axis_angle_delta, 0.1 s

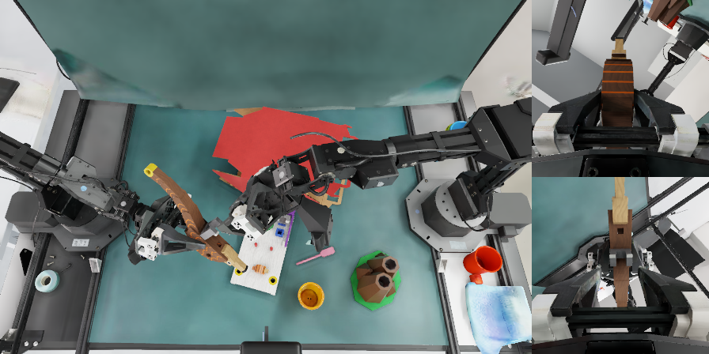R -103 67 301, -17 70 -69, -84 27 48, 47. L -121 129 236, -34 -94 -5, 84 -28 -47, 36. Camera -304 -1 906, 42 1 -91, 0 -100 -1

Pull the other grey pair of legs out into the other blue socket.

right position: -0.2 0.5 -0.3; rotation: 0.97 0.23 -0.11 0.3; gripper: 4.8
left gripper: 0.0
